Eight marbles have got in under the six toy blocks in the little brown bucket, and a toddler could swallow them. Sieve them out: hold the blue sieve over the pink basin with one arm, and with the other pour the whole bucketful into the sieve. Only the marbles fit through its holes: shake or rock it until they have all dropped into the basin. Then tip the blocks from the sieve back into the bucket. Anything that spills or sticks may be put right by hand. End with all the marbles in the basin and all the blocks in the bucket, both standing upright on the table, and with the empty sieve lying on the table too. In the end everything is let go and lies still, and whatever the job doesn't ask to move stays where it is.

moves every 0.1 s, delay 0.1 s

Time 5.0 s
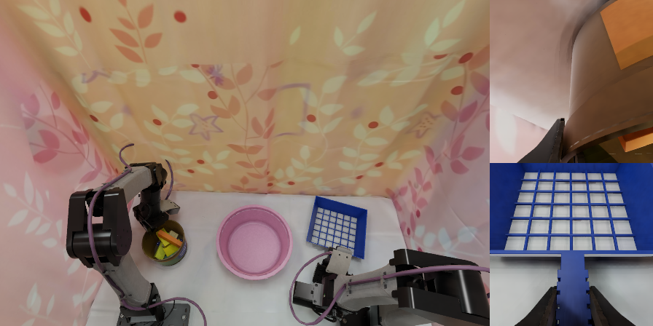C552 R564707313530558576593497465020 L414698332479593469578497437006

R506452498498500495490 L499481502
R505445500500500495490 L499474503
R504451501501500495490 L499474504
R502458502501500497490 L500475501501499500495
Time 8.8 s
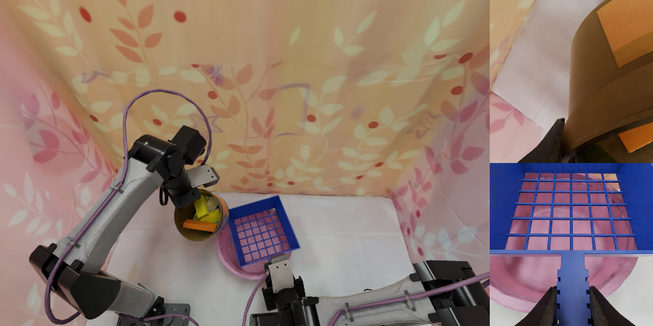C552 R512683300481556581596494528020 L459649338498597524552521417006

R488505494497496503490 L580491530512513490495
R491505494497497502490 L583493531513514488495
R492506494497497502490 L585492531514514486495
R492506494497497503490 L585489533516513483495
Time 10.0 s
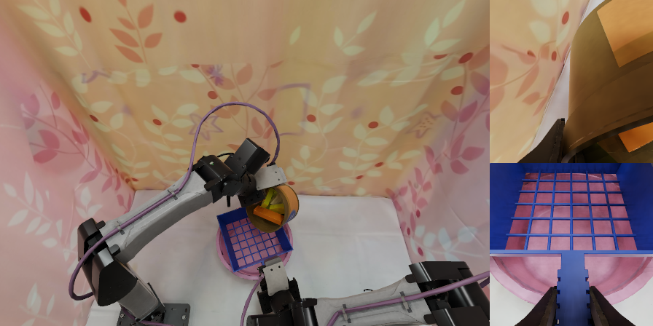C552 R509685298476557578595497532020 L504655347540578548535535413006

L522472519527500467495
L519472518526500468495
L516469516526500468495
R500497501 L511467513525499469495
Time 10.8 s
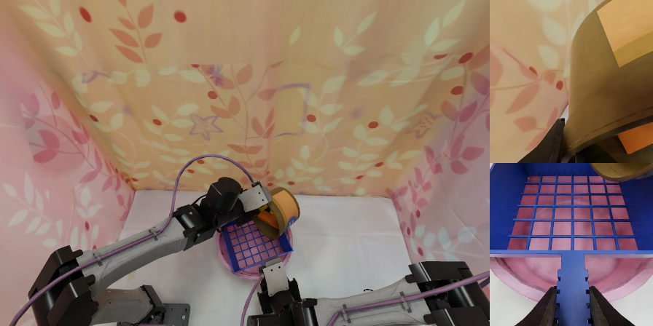C552 R509686298475559577595497532020 L503663346561550562545542421006

R500496502 L502458506520499474495
R500496502 L501456506520499474495
R500496502 L500454505521499474495
R500497502 L499452504521499473495
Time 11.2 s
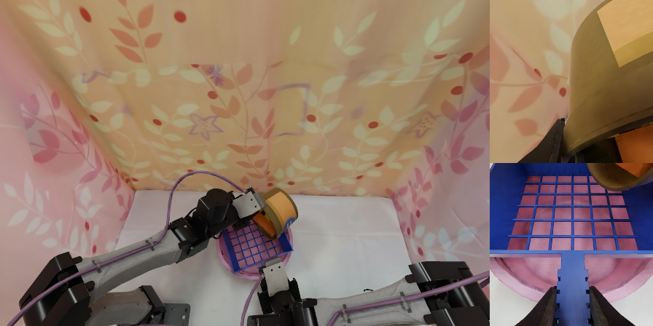C552 R509685298476558578595497532020 L501664344566538565550543425006

R500497501 L497451502521499473495
R500498501 L496449501522499473495
L495447500522499472495
L494445499523499471495
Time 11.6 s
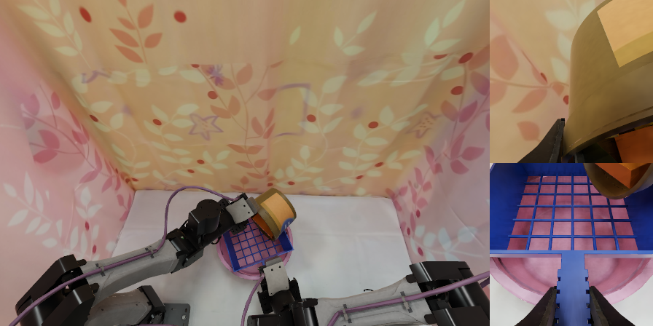C552 R509685298476557579595497532020 L500664343569524568555543429006

L492442497524499469495
L491449497523499471495
L491458497520499474495
L492466498516499480495
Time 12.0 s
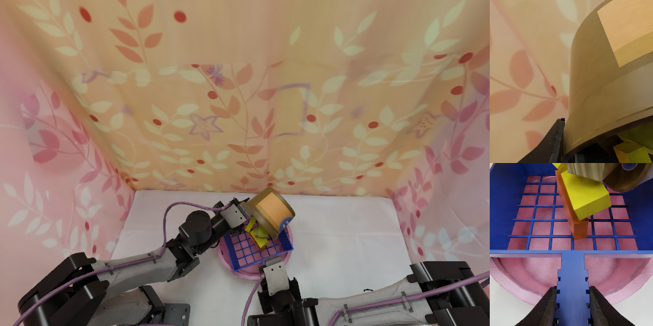C552 R509685298476557579595497532020 L498662342571506570562541434006

L493470498512500484495
L494469499511500486495
L495472500509499488495
L496477500508499490495
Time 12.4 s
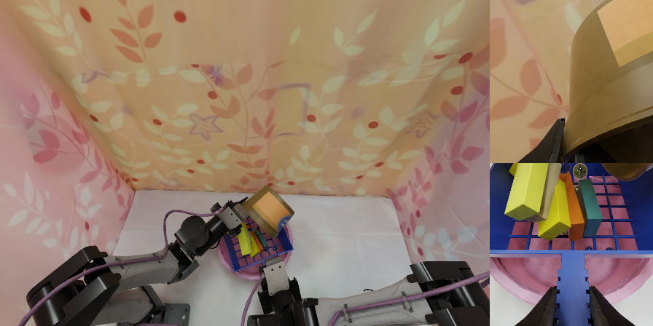C552 R509685298476557578595496532020 L497659342571498570565540436006

L496481500506499491495
L496482500506499492495
L496483500506499492495
L496483500506499493495
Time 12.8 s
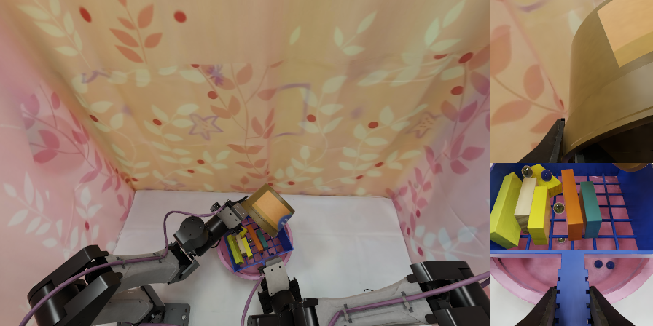C552 R509685298476557578595496532020 L497658342571496570566540436006

L497484500505499494495
L497484500505500495495
L498487499504500496495
L499491499503500497495
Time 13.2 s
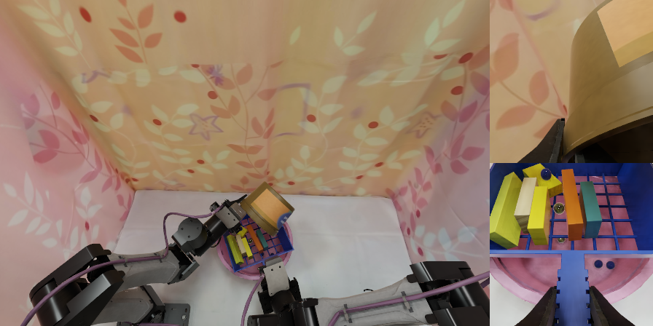C552 R509685298476557578595496532020 L496655342570490571568539438006

L500496498
hold
hold
L501502500
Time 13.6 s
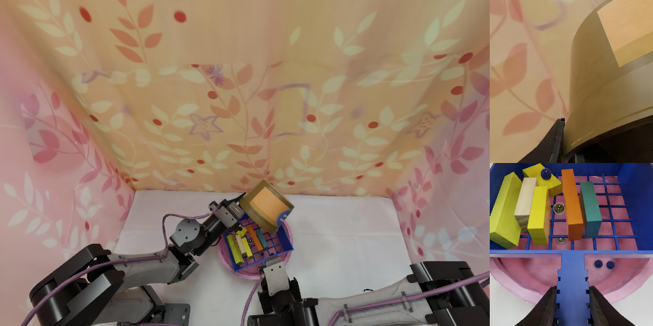C552 R509685298476557578595496532020 L496653342570487570569539438006

L501502500
L501502500
L501502500
hold
L501502500
L501502500
hold
L499511502495499505495
L497520503492498508495
L489522503488496513495
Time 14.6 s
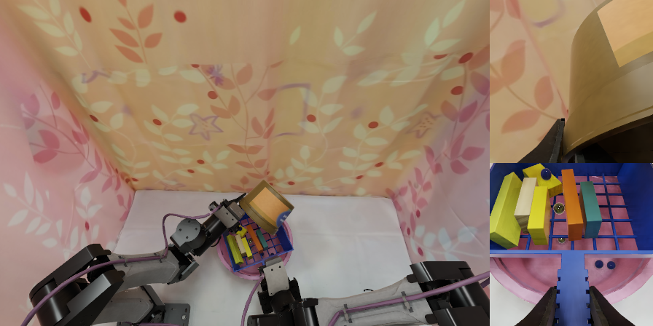C552 R509685298475557578595497532020 L496657342570495571567539436006

L481518502485494516495
L471508502484490518495
L466502504484488519495
L461503504481486521495
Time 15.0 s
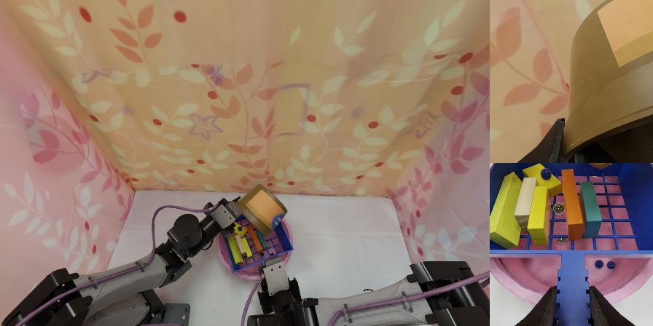C552 R509685298475557578595497532020 L490656342566509575567539437006

L456508502478485523495
L451510498474484525495
L448509494471483526495
L445505490469482526495
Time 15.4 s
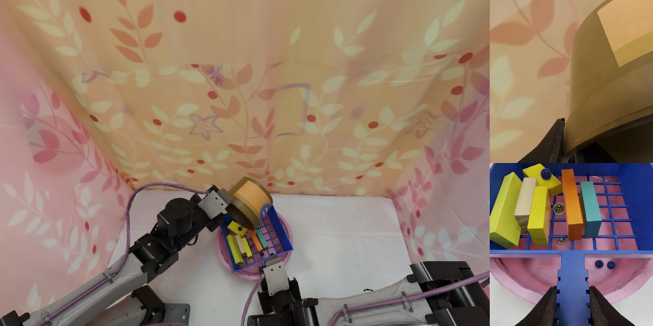C552 R509685298475557578595497532020 L477653344550534579568540439006

L442503485467482525495
L441504480465481524495
L440505474463481522495
R515504498498499487490 L444506471462482520495
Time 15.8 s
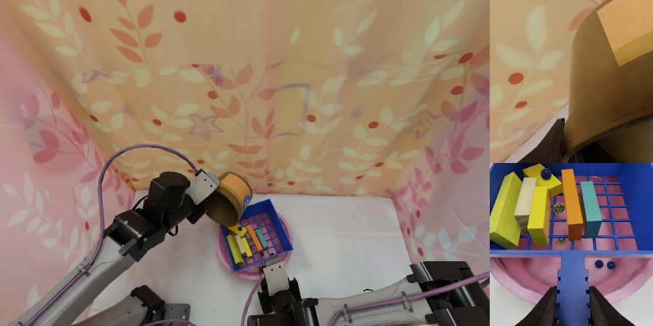C552 R509685298475557578595497532020 L463648343526564572571538441006

R530508497496497475490 L446506469462482518495
R509482495487498482490 L450513468462484516495
R483456495479500494490 L451520466462484514495
R472450499483503520490 L452531464462485512495
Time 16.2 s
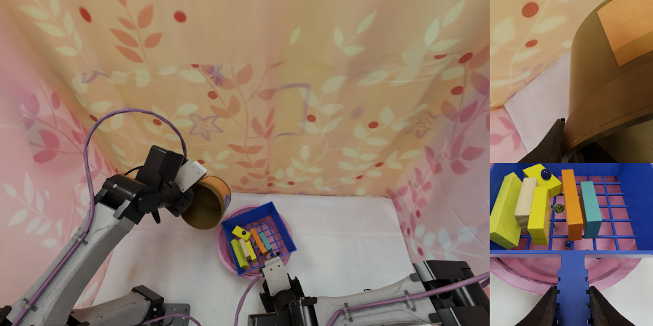C552 R509680297482568571594490534020 L448649339503587549577530443006

R478462504491504538490 L455536464462486510495
R504498502501504537490 L459543464461487508495
R506512503508506537490 L462549463460488506495
R505516504516505522490 L470551468459491505495
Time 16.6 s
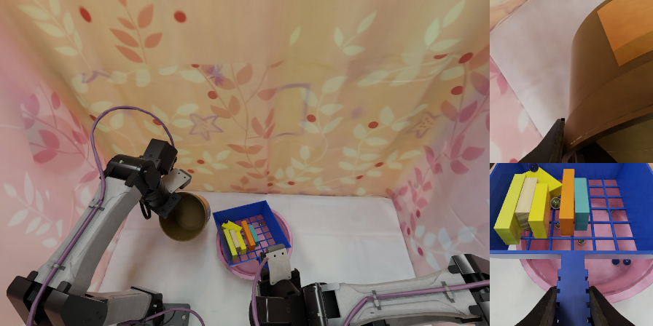C552 R509676298464562569593520530020 L434662334487598515584519449006

R507516503521503507490 L477552470457494504495
R511507504521502485490 L487554481462498502495
R519505505520501467490 L492557488467499501495
R521495503512500451490 L495551487477500500495
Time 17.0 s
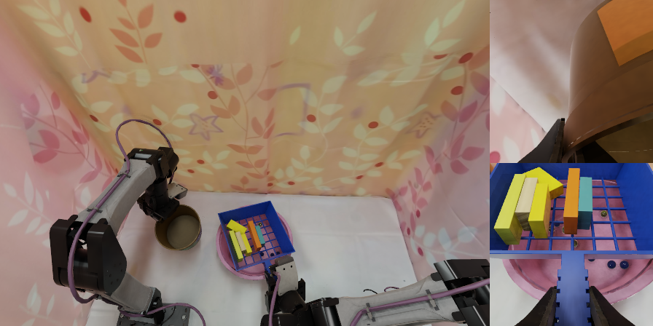C552 R511683297471555579594501533020 L428684332482595475587504451006

R521486501506499442490 L496545486484500499495
R513472499496500447490 L497531487491501499495
R511468498486501453490 L498521491495501499495
R501471500480502478490 L498515492496501499531
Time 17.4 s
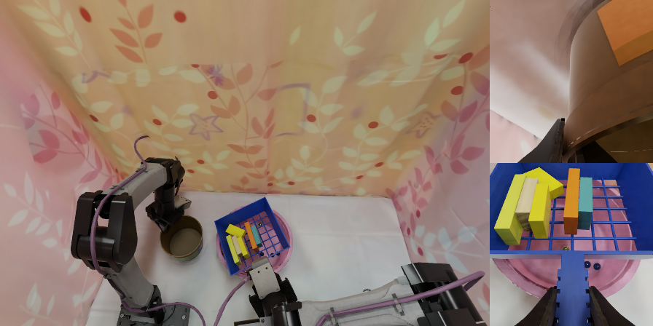C552 R505675296491564576589471535020 L428695331482594471588502452006

R491477502476503500490 L498512489495501499531
R494490503480505526490 L498507485493501499521
R495494504485507546490 L498504484491501500500
R500497502496508561490 L498501484491501500500
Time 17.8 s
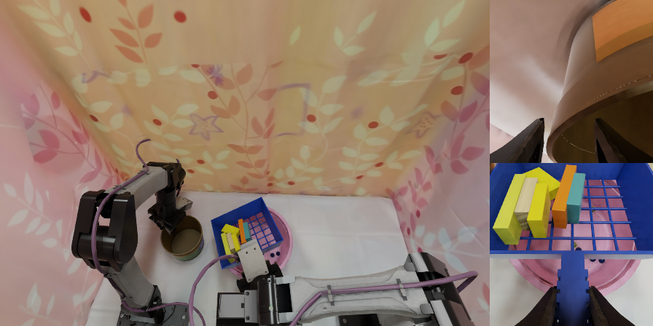C552 R503670299484575564594492534020 L428698333483595474588502452035

R498497502504510569490 L498500483491501500500
R497512501514508552490 L497497481490501500500
R497520500522507534490 L497495479489501500500
R504518502525504504490 L497486477488501500500
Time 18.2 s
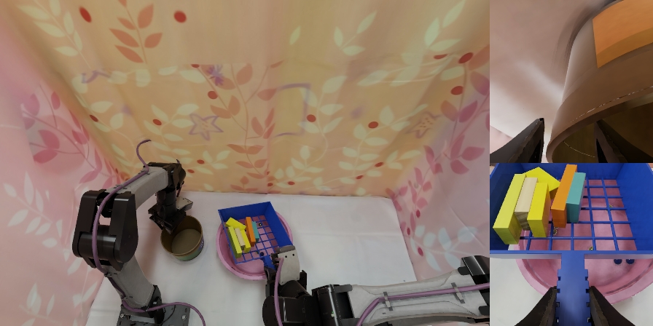C552 R510679298458556571591529531020 L428698332483595473588502452035

R515515506526503480490 L497477476488501500500
R520500506520502459490 L498466480490501500500
R523491504515500443490 L499457486493500499500
R517475500504499438490 L497453488500495496500
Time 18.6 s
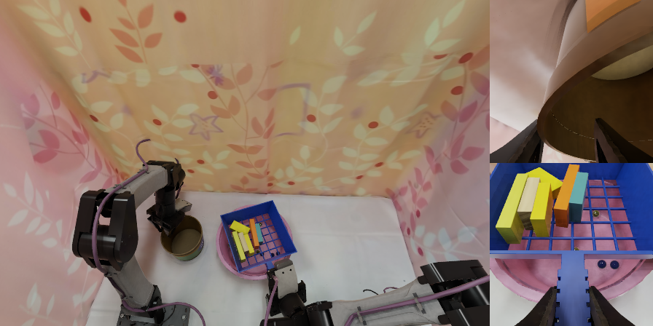C552 R511684297474554580594496533020 L428693330483593468587500452035

R520469498495500436490 L495453485504490493500
R517462500486495446490 L488454475508482490500
R515457504481491456490 L484456470511477487500
R518456512482483468490 L482458466514474485500
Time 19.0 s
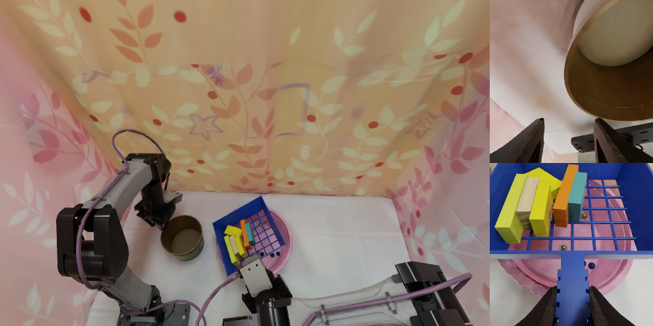C552 R504670297495568573585464539020 L423680329495598480594498467035

R517459515484475476490 L483462462514474484500
R514469521490468482490 L485466462514474483500
R506472526493464488490 L487468465514475482500
R494477531497461493490 L490475470512479485500
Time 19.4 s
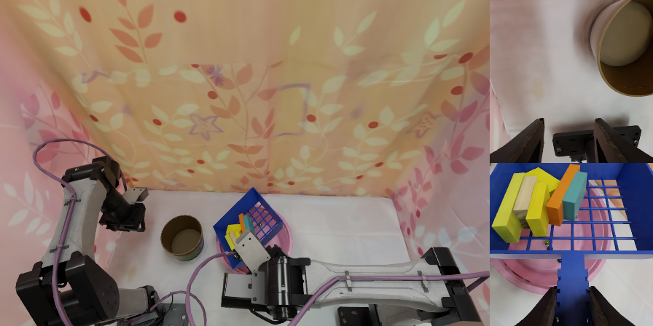C552 R508658305492577563567458561020 L413669321511599504599489500035

R484484534498460497490 L493480475509484488500
R478493536499458498490 L502487484505492492500
R473496536499457500490 L506492489502498494500
R469496536499457502490 L510494494501501496500
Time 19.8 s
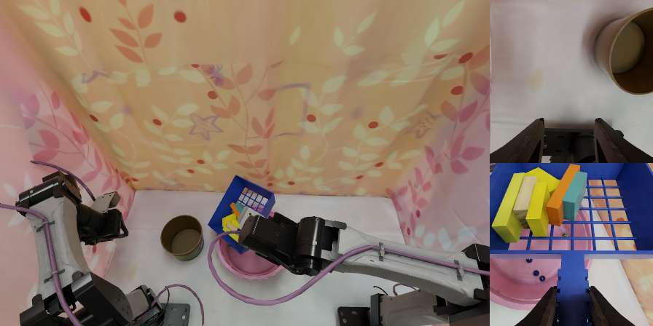C552 R508655320479580556543456579020 L408665316516598514597482515035

R465494535499456504490 L510494494500502496500
R459493537499456505490 L509495494500502497500
R454493538498456506490 L508495494500502497500
R449489540498457508490 L506495495
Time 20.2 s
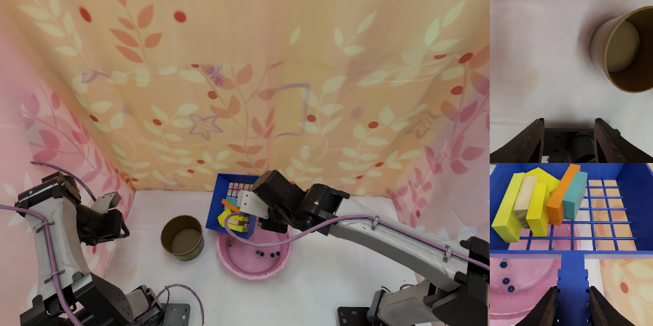C552 R505657335467584544514459590020 L410664315518597514597480514035

R449487540498458510490 L504496496
R451489537498462510490 L501497498
R456495531497466509490 L500498500
R464498519497473508490 L499498501
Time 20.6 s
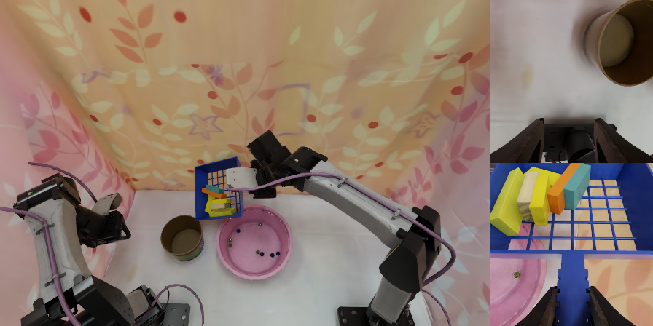C552 R495656354454583533489458590020 L411664314520597513597478513035

R471498509496479508490 L499499501
R479495497495484508490
R483491492495488509490
R486492489495491509490
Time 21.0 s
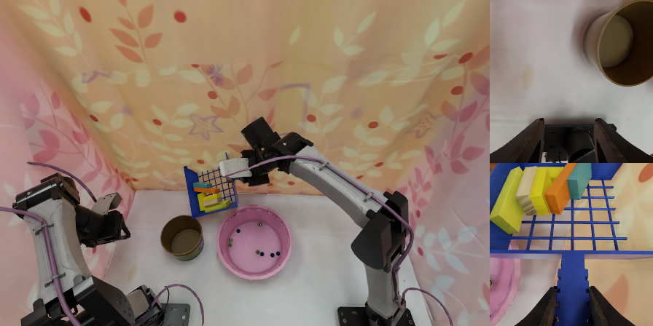C552 R491657360451582528478457588020 L411663314520597514597478513035

R487493489495492508490
R487494490495493508490
R487493490495493508490
R488494491495494508490
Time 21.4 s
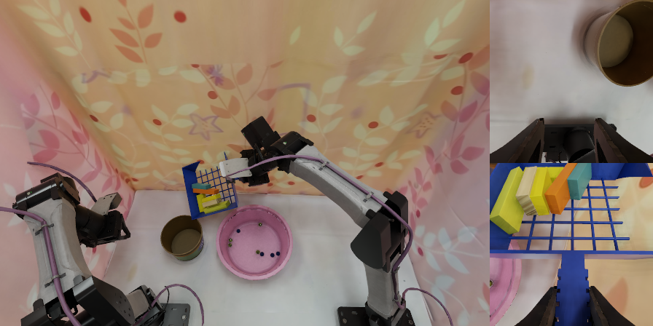C552 R490656359450582527477458588020 L411663314520597514597478513035

R489494492495495507490
R491497493496496506490
R493497495497497504490
R495499497498498503490
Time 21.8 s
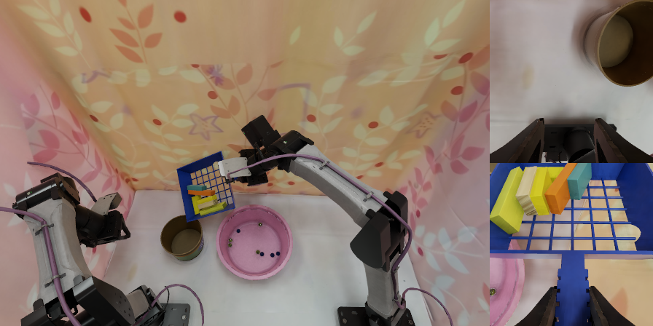C552 R488655357445580522476459588020 L411663314520597514597478513035

R497499499
hold
hold
hold
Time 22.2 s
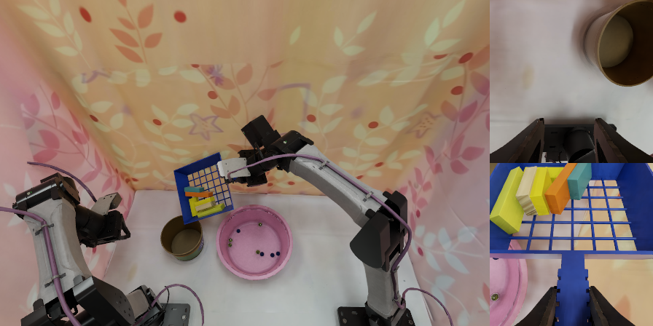C552 R487655357443580520475460588020 L411663314520597514597478513035

hold
hold
hold
hold
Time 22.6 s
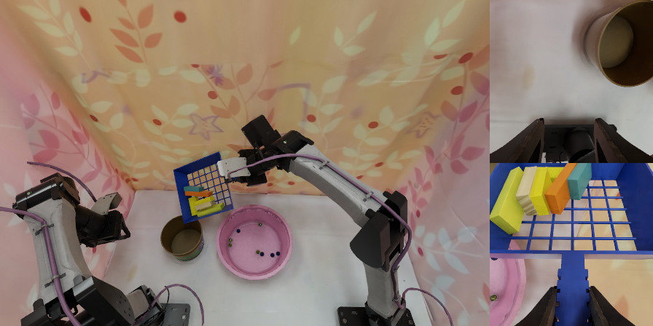C552 R487655357443580521476459588020 L411663314520597514597479513035

hold
R502501502502501498490
R503500503504502496490
R501496501509503493490
R499491498514503490490
R493484491518502488490
R488478481521501488490
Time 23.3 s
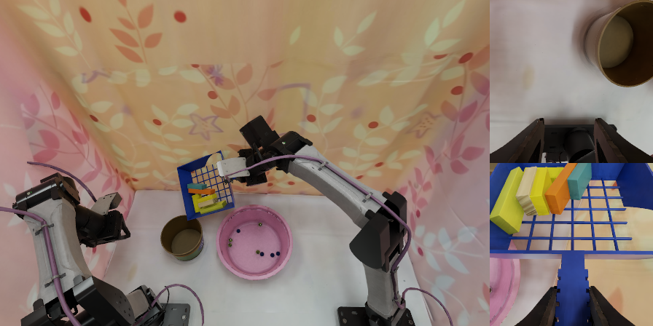C552 R486654357450581531474452584020 L411663314520597514597479513035

R486476477521499488490
R489476477521498487490
R494476482520498488490
R496478487519498489490
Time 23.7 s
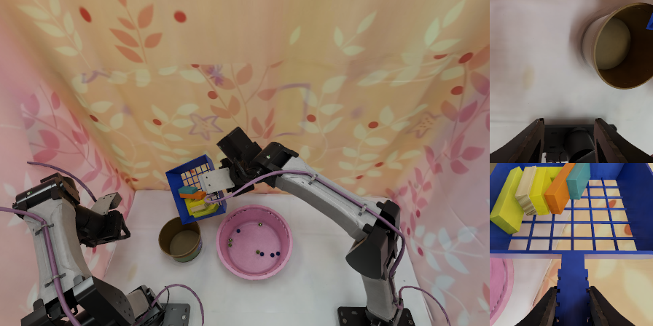C552 R478650350455579541466443574020 L411663314520597514597479513035

R499483492518498490490
R500486495516499491490
R500488496515499491490
R499487496514498493490
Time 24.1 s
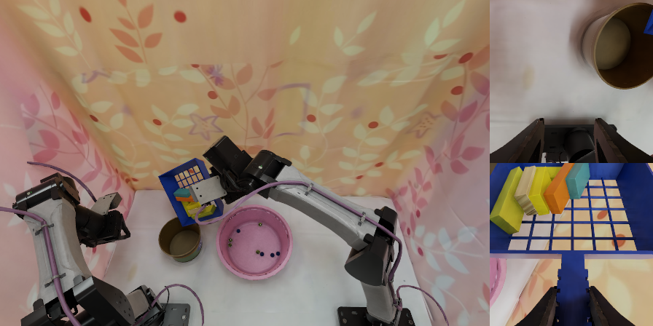C552 R475646346458577549458436565020 L411663314520597514597479513035

R498488497513497494490
R498490497513497494490
R497490499512498495490
R497490499512498495490
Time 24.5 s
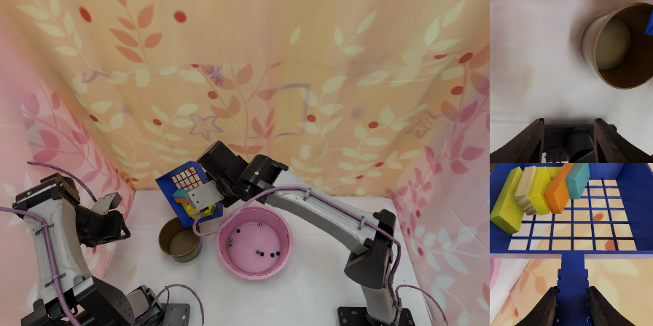C552 R474646344459576551453435559020 L411663314520597514597479513035

R496490500512498496490
R496489500512498497490
R496490501512499497490
R497490501511499497490
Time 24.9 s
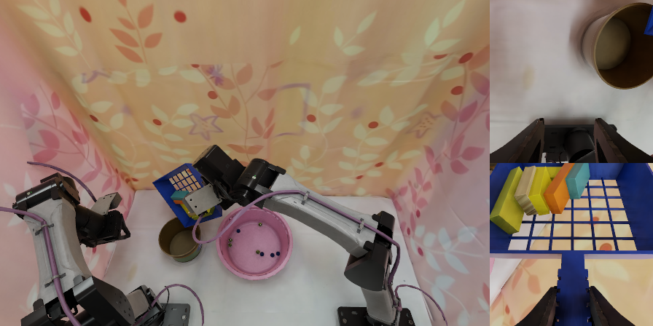C552 R472645343458574553449433553020 L411663314520597514597479513035

R498492500511499497490
R499492500511499497490
R498493500511499497490
R499492499511499496490
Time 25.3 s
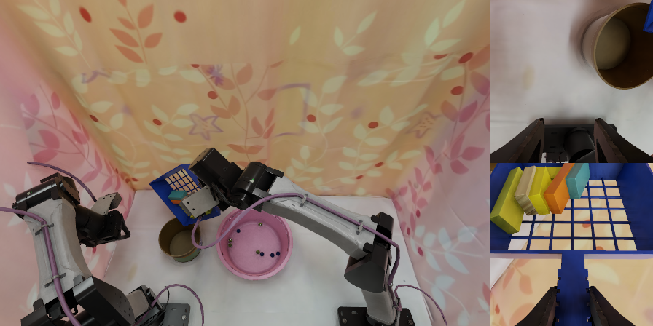C552 R470644342458572556445431547020 L411663314520597514597479513035

R499491499511499497490
R499491499511499497490
R500492499511499497490
R501491498511500497490
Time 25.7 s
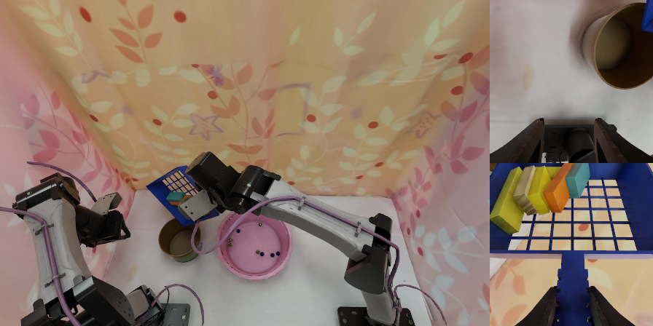C552 R469644341457570557443430542020 L411663314520597514597479513035

R502490497511500497490
R504490496511501497490
R505490496511501496490
R506489495511501496490
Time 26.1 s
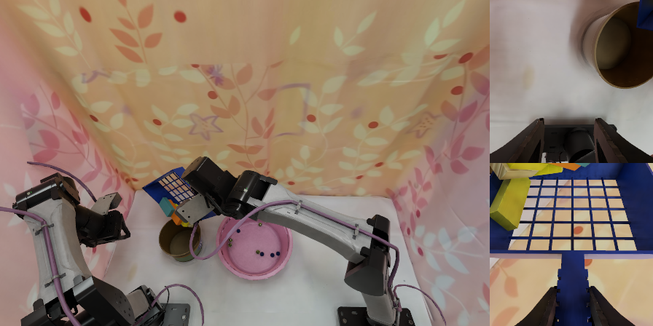C552 R466644341456567560441428537020 L411663314520597514597479513035

R507489494511501496490
R508490494510501496490
R509490494509501496490
R510490495508502496490
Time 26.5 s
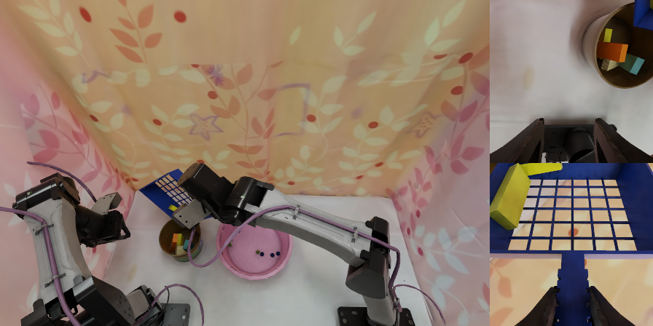C552 R465644339455565562439427533020 L411663314520597514597479513035

R512490497507502496490
R512490498506503497490
R513490499506503497490
R513490499506503497490
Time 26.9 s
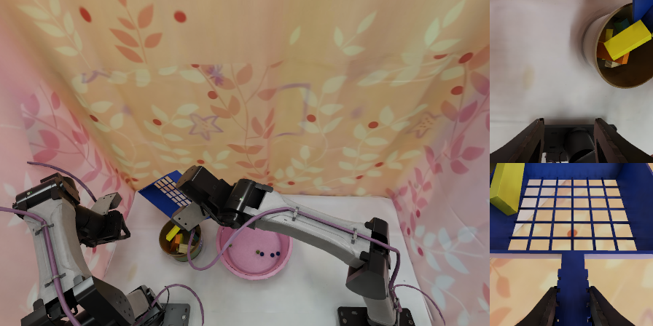C552 R464644338455565562439428532020 L411663314520597514597479513035

R513490499506503497490
R512491500505503497490
R509492501504502498490
R506496501502502499490
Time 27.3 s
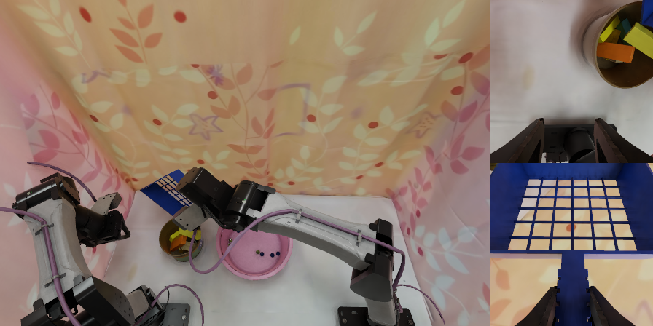C552 R467642338457562565438427529020 L411663314520597514597479513035

R504501500
R502504500
R500505499
R500503499
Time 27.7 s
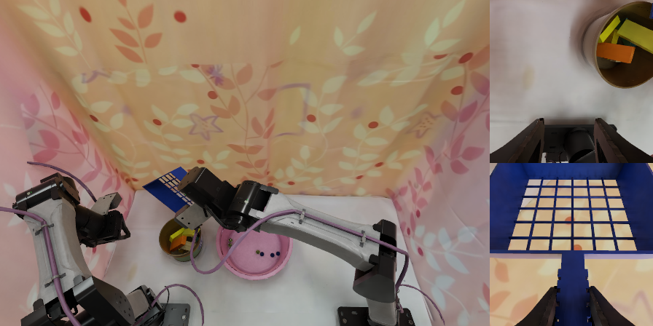C552 R468641338459562567438427529020 L411663314520597514597479513035

R499502499
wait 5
R503504497495500500490
R507508494490501500490
R525505494483509504490
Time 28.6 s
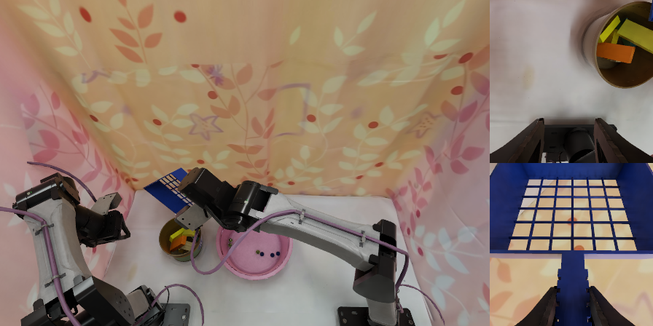C552 R468643337459564565437429532020 L411663314520597514597479513035

R542499497477517507490
R561495492477528511490
R573493489478536513490
R575500480480541514490
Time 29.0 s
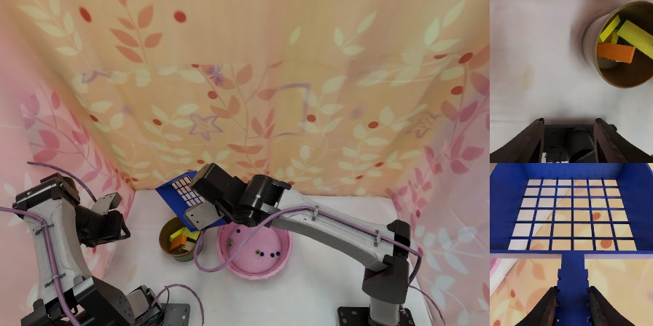C552 R485641332466574559458433561020 L411663314520597514597479513035

R572507476481543515490
R568517475483544515490
R565523474485545516490
R561523473488545518490
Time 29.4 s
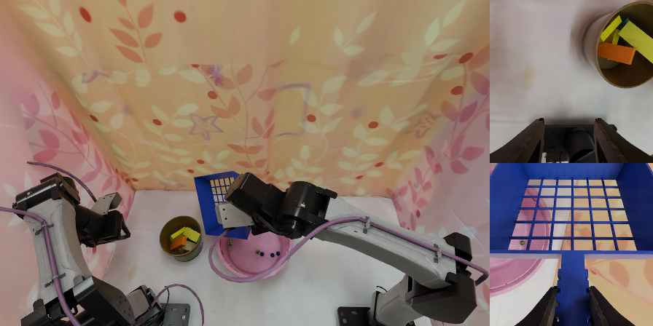C552 R503644324477579557492440579020 L411663314520597514597479513035

R560521475491546520490
R557520479494547522490
R554519481496547523490
R551521485499546524490
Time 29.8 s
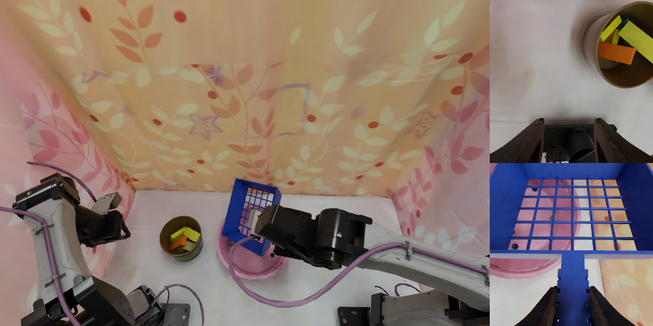C552 R520651314485580558537450579020 L411663314520597514597479513035

R548522488501546524490
R546523492504546525490
R544522495507546526490
R540522499510546526490
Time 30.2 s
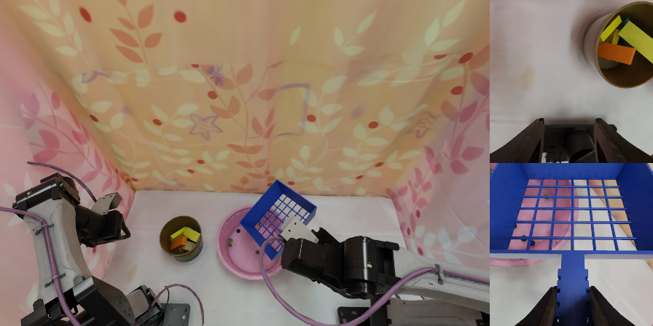C552 R534659307489577562576466556020 L411663314520597514597479513035

R538522502513546526490
R533527507516545526490
R530533511518544526490
R528541516520543525490
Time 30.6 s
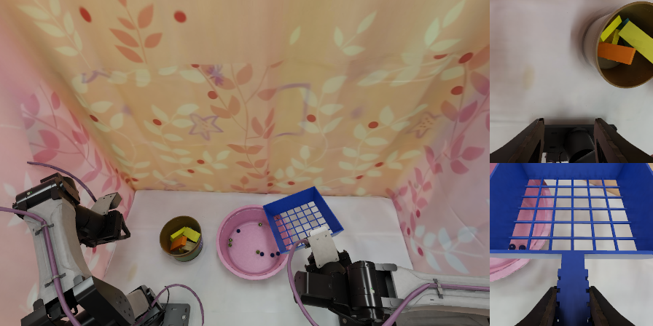C552 R544671305499571571597484517020 L411663314520597514597479513035

R524545520522542524490
R523549523522536517490
R523550525521531511490
R523545524517522506490
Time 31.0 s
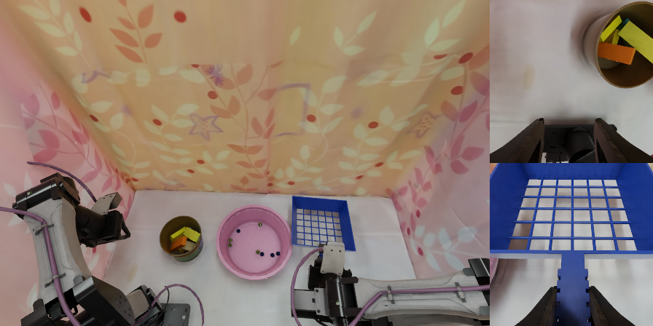C552 R552690309517562577598499478020 L411663314520597514597479513035

R524541521513515503490
R520531515511507500490
R516524511509503496490
R511514509508500493490
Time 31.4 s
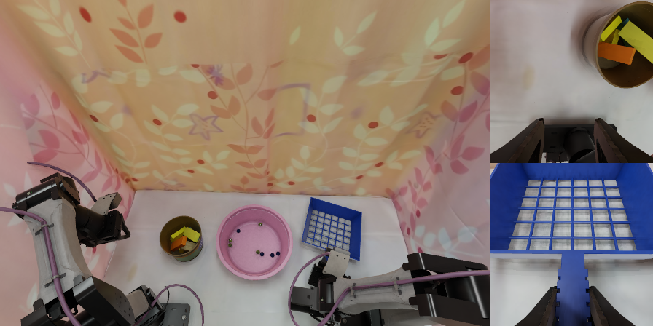C552 R559704312526557578594504466020 L411663314520597514597479513035

R510510506505501493490
R510506503502501493490
R510504502501501493490
R510503501500501494529
